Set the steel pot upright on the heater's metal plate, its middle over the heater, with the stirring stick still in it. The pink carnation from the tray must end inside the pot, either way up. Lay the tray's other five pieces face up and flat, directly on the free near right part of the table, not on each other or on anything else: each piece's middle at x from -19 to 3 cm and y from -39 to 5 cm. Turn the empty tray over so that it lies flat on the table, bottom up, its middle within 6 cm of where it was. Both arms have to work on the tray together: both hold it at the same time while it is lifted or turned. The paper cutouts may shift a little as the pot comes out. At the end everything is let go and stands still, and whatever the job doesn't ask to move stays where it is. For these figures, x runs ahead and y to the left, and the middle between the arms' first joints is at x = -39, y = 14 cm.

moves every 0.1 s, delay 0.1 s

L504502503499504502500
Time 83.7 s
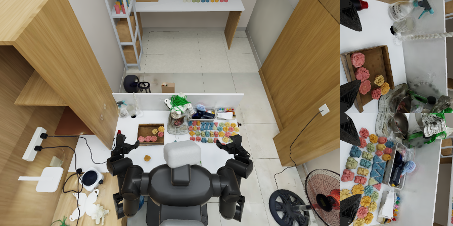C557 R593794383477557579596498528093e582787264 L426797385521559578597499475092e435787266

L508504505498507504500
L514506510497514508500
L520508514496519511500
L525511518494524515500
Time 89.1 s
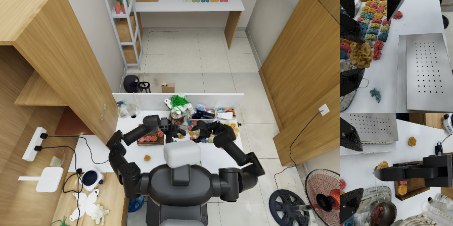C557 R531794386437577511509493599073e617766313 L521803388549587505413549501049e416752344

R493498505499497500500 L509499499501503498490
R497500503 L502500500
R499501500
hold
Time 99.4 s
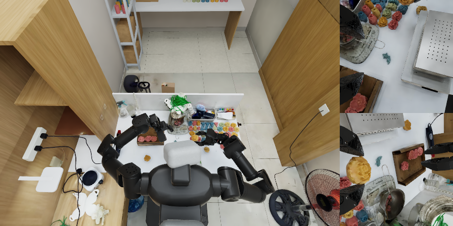C557 R545807386427559535536489593056e623766284 L489802393528596508410529467067e405750336

R563536473501521513490e470506428 L448540508493479514500
R560540472501519511490e464509444 L452543508493480513500
R555542472501517510490 L461539506494483511500
R553543472501516510490 L469533505495486509500
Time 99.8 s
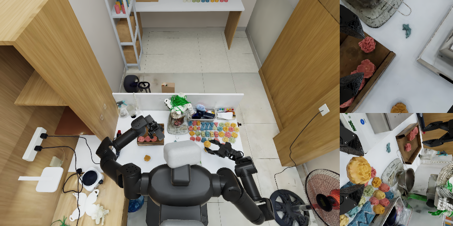C557 R569819377430543558561493579056e614767257 L469818397508600504421508440067e403752333

R542543477501513508490 L482522503497492505500
R533543482500510506490 L488514501498495504500
R518537492500505504490 L494506501499497502500
R507534498500503502490 L498503500e497494502
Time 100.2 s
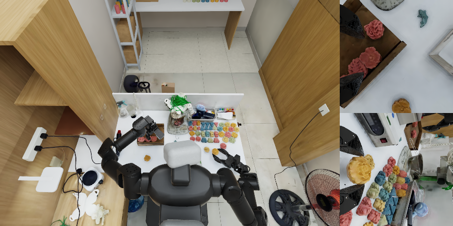C557 R585836369437535569573499568056e605772252 L462825398500600500428500431067e405753333

R501523502 L498501500e496492502
R499517501 L496500501
R499507502 L498500501
R499502501
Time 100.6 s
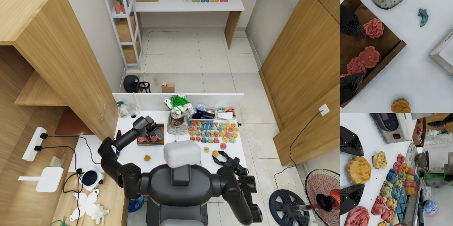C557 R586845369438534570575500566056e602776257 L461826398500600499428500430067e404752334

hold
hold
R499499500500499500514 L498508500
R500499500500499500506 L498516500
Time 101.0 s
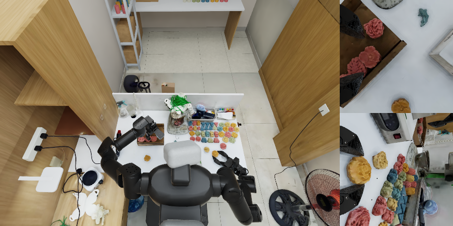C557 R586845369438534570575500566056e602776257 L461826398500600499428500430067e404752334

R500499501500500500515 L498522498500499500500
R500498501500500500511 L499524497
R501489498500500500509 L501521497
R503481497 L502517499
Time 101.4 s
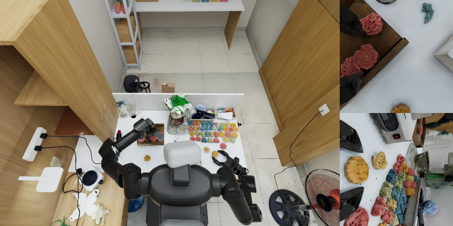C557 R586844369437534570574500567070e603776257 L460834398500600501429501430067e405754333

R501465496500498498500 L505512501499500500487
R496453496499496497500 L505510500499500501487
R474449503498488492500 L504507499499500501487
R454453510496482487500 L502503499500500500493
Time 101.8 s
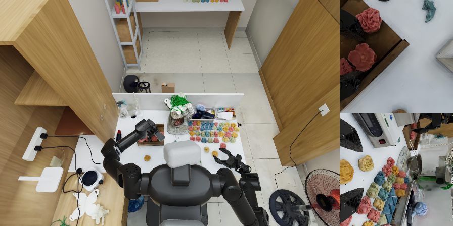C557 R584830368435537566571499570072e608769251 L462838399500600500429500429057e407756334

R443450515497479486500e532484519 L500501499500500500486
R443452515497478486500e533489535 L500501499500500500488
R442452518497478486500 L500501499500500500482
R441452520497477486500 L500501499500500500482
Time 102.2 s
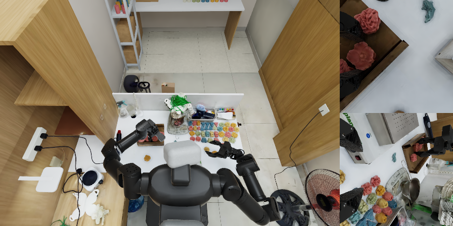C557 R563813373429556543548493587072e621761261 L462839399500600500429500429053e408756334

R442458522498478488500 L500492499500500500482
R465474517500486492500 L500492499
R468479516499488493500 L500487501
R475486512498491494500 L500490502
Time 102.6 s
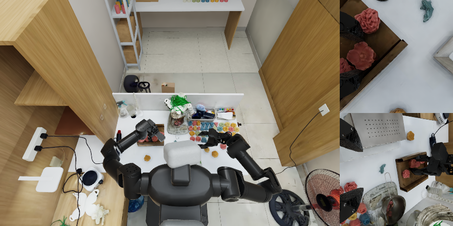C557 R544800379430568523524492597072e629758291 L462837398499600500429499430053e407755334

R471481519500489493500 L506476502501502498490
R467486521497488491500 L511462499501505497490
R470485520500490494500 L530455498505512492490
R481490514500493497500 L547458493507518488490
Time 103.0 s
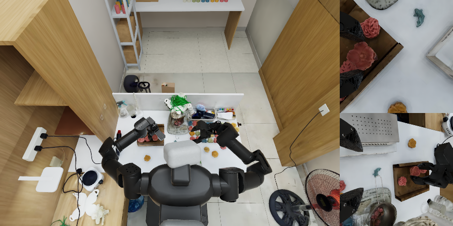C557 R531794385435576510508493599072e623758314 L466827397503600501425503434053e405753334

R494497506499497498500 L555462489507522486490e499491505
R498499502 L557463489507522486490e503493508
L558469489508522487490
L563474488508523486490
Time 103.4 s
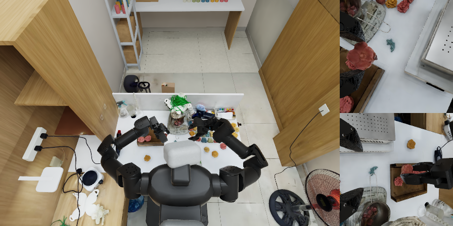C557 R528793388437577507503494600072e620756321 L488812393523597507411524461053e406750336

L563479490507522486490
L561484492506521487490
L551490493505517489490
L543493494504514491490e525509510
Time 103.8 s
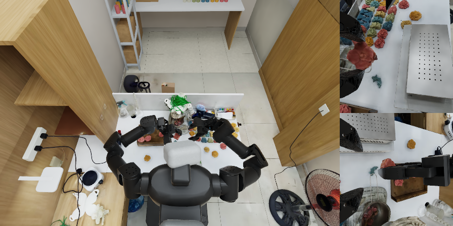C557 R528793388437577507504494600072e620756321 L514804389544590506411544493053e413752342

L528496497503509495490e518507506
L519496499502505496490
L508497500501502498490
L503498501
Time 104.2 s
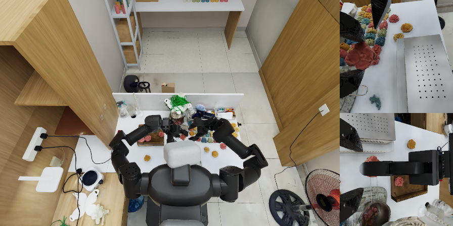C557 R528793388437577507504494600072e620756321 L524803388551586504414551506053e420754345

L501498501
L501498501
L501498501
L501498501
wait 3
R495505500
R491511500
R485518499
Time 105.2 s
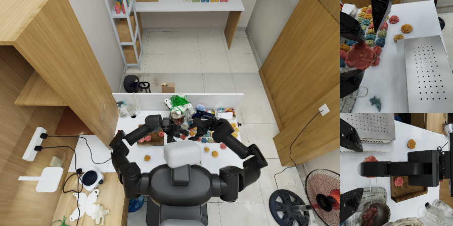C557 R528793388437577507503494600072e620757321 L525803388551586504414551506053e420754345

R483523499
R486519498
R491513498
R496507500500500500495
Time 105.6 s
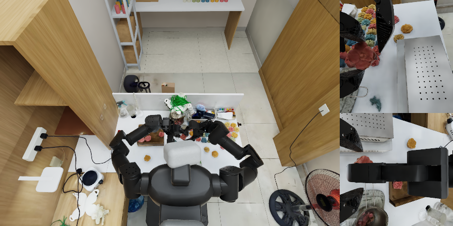C557 R521801387437577507503494600072e616761322 L525803388551586504414551506053e420754345

R499504500500500500495
R501502501500501500478
R500502500500501500480
R500501500500500500470 L500500500500500500506
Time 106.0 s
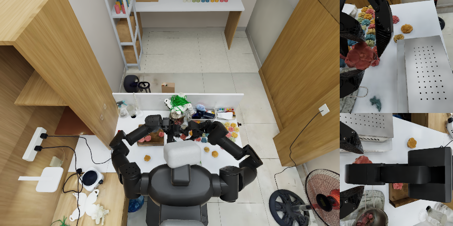C557 R521802387437577507503493600060e615761322 L525803388551586504414551506053e420754345

R500500500500500500479
R500500501500500500482 L500500500500500500514
R500500500500500500483 L499499500500500500513
R500500500500500500483 L495491499500500500510
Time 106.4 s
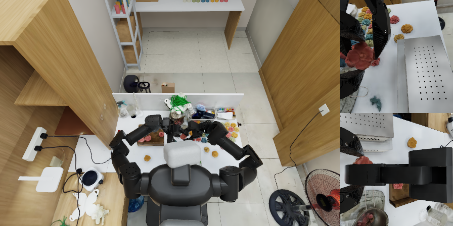C557 R521802387437577507503493600053e615761322 L525803388551586504414551506055e420754345

L490484499
R505506500500501501490 L474481504500497502500
R510512500 L461481506498493505500
R528513497501509505490 L445496512497486509500
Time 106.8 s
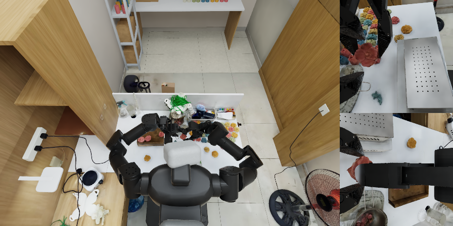C557 R521803387436577507503493600053e617762318 L518797388549587503413549503065e415751343

R541509495503515509490 L435510514496481512500
R555512489504520512490 L430522512494479513500
R561513487504523515490 L433525512493479513500e478501479
R564522476503524514490 L435531511493479513500e484503482
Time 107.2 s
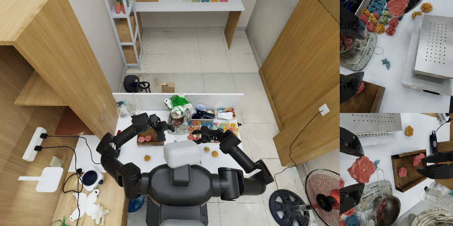C557 R537806386428564527527489596053e625762295 L492801393532594508409533475065e404747336

R562528470503524513490 L438534511494479512500
R550538457501521513490e471502412 L438539509493479513500
R542543452501519512490e458507422 L441542508493479513500
R533544450501518511490 L450538505494483512500
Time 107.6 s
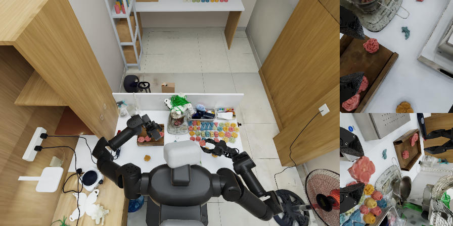C557 R559815375429545553556492582053e622760260 L466814398513599506418514445065e399748331

R530544450501517510490 L458531504494486510500
R522543460500512508490 L473521503496491506505
R516544470499509505490 L483514501498494504505
R508536486500505503490 L492508499499497502500
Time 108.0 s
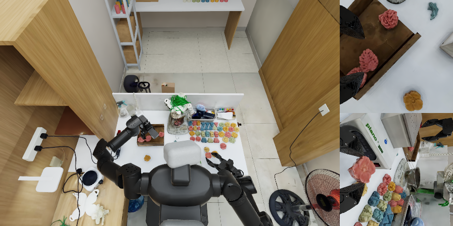C557 R570831358436535568572498569053e608763243 L451824399501600501428502431067e399749330

R502534495 L497504498
R501522501 L499502498
R500515501 L499502498
R500507501e493507503 L499502498
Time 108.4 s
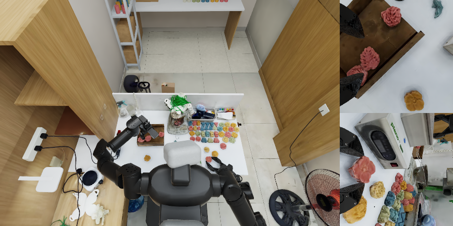C557 R571843356437534570575500567053e603768245 L450825399500600501429501429069e399750330

R499503501e495504501 L500502498e499496502
R502500502 Le499495502
R502500501
hold
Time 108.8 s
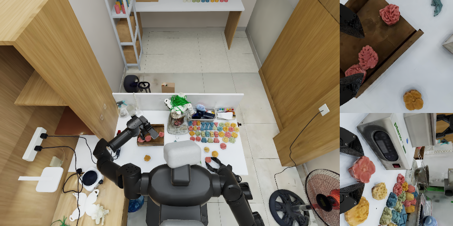C557 R571844356437534570574501567053e601770246 L450826399500600500429500430069e399749330

R502499501
hold
hold
hold
hold
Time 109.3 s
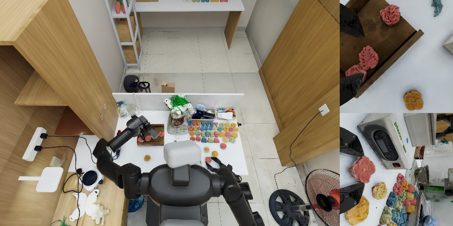C557 R571844356437534570574500567053e601770246 L450826399500600500429500430069e399749330

R500500500500500500514 L498506501500496500500
R500499500500500500506 L496512501500491500500
R500499500500500500515 L494521499499489500505
R500498500500500500511 L496525498499489500505
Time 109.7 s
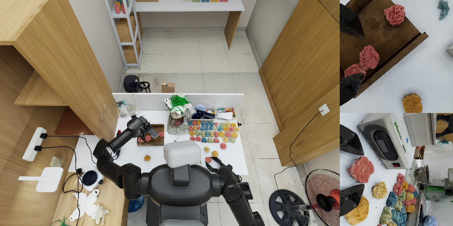C557 R571844356437534570574500567059e601770246 L449828400500600501434500425069e399749330

R501491498500500500509 L498523499499494500500
R502483497 L501520499
R501468497500498499500 L503515501500500500484
R499456497499497498500 L505511501500500501484
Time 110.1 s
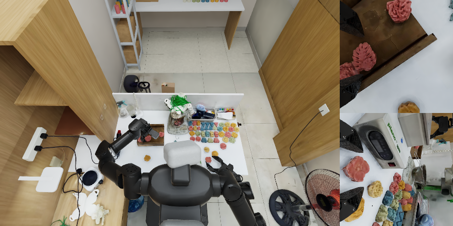C557 R572839356437534570574500567069e604766244 L448837400500600500441500419072e401753329

R484451511498489492500 L504506500500500500484
R469452523496482488500 L501503500499500500492
R462446533497479487500e541490535 L499502500500500500485
R460448535497478486500e542496554 L499502500500500500486
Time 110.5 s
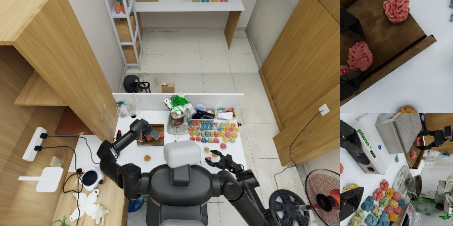C557 R564821361431546556561497579069e616757247 L450839400500600500441500419059e402754330

R458449538498477486500 L499502499500500500479
R457451538498477486500 L499502499500500500479
R458461533498479488500 L500493499500500500479
R471474523500486492500 L500493499
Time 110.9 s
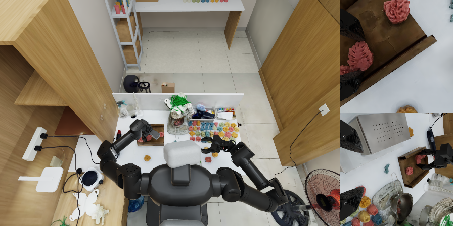C557 R548804374429563530534493594069e631754277 L450839400500600500441500419059e402754330

R472480522499487493500 L500488500
R478486518498490493500 L500490501
R473482522500489493500 L505476502501502499490
R468486522498487492500 L511463499501504498490
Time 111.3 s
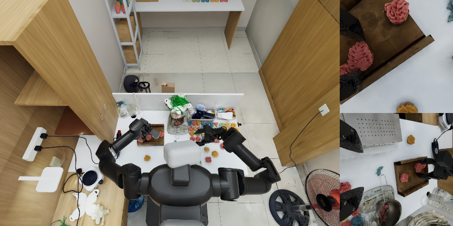C557 R538797382433572516516493598069e629754303 L450835399500600500441500419059e401753330

R472488518499490495500 L532460498505512494490
R482492512500494497500 L549465493507518490490
R493498505499498498500 L558469488507522489490
R496499501 L558470489507522489490
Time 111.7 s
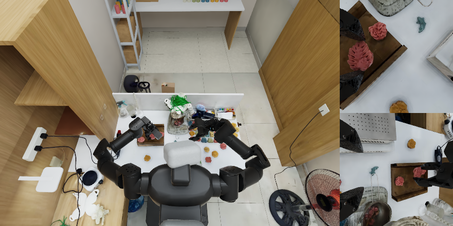C557 R529793387436577508504493600069e622755320 L464821397510599505427511433059e400750330

L560471490507522488490
L561472489507523488490
L562476489507523489490
L563479490507522489490
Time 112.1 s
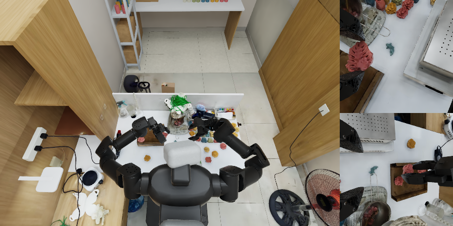C557 R529793388437577508504494600069e621754321 L489810393529595509413530462059e404751334

L562484490507522489490e528512515
L560487490507521489490e531512516
L552491492505517491490
L541493494504514493490
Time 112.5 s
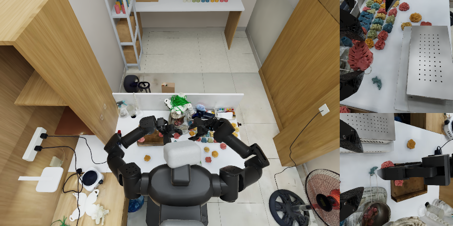C557 R528793387437577507504494600069e621755321 L514804389546589506411546494059e414754340

L527495497502509495490
L516497498501505498490
L507498500
L503498500
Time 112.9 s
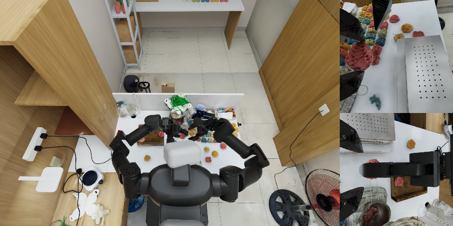C557 R528793387437577507504494600069e621755321 L524803388551586503414551505059e420755344

hold
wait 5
R496506501
R491511501
R485518500
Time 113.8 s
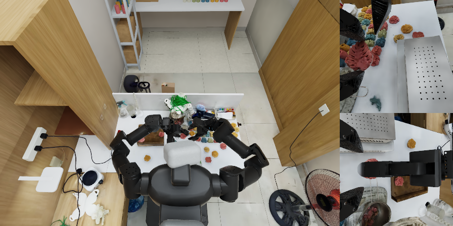C557 R527794388437577507504494600069e620755321 L525803388551586503414551506059e421754345

R482522500
R485519498
R490513498
R496506500
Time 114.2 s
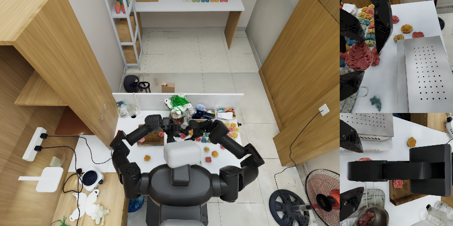C557 R521801388437577507504494600069e617759323 L525803388551586503414551506059e421754345

R499503499
R500501500501500500483
R500501500501500500483
R500500499500499500472 L500500500500500500506
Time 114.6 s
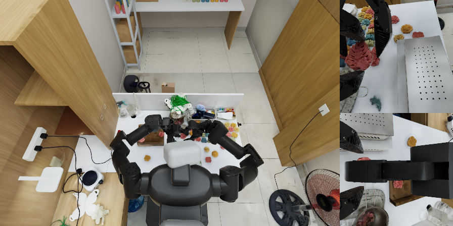C557 R521802388437577508504494600062e616760323 L525803388551586503414551506059e421754345

R500500499500499500479
R500500500500500500487 L500500500500500500514
R500500500500500500489 L500499500500500500513
R500500499500500500489 L495492500500500500510
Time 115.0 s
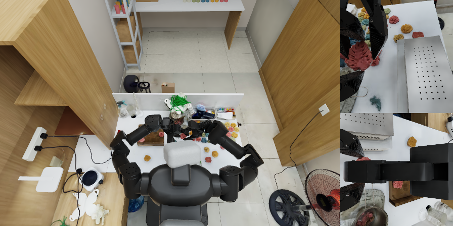C557 R521802388437577507503493600049e616760322 L525803388551586503414551506064e420754345

R500500500500500500489 L490484499
R505506500 L475480503500497502500
R510512500500501501490 L462479505499494503500
R527513497501509505490 L446494510498488507500
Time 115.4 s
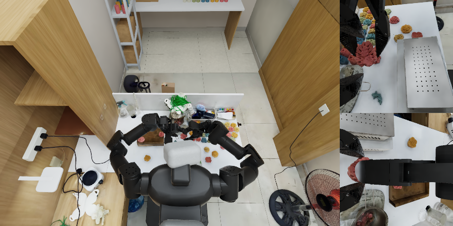C557 R521804388436577507503493600049e618760319 L518797388550587503413550503071e416752343

R540509494503515509490 L435510513496484510500
R554510488504520512490 L431520510494483511500
R561511485505523515490 L431522509495482511500
R565518477503522514490 L433524508495482511500e477499477
